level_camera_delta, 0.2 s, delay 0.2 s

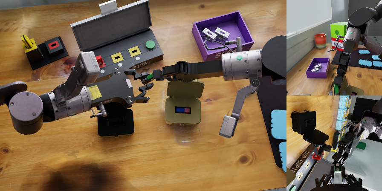R 38 633 291, -96 29 1, -29 -94 -18, 15. L 3 643 280, 88 29 38, 39 4 -92, 21. Camera 812, 0 93 36, 100 0 0

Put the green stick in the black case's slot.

R500499500500500500515 L501491502501499501479
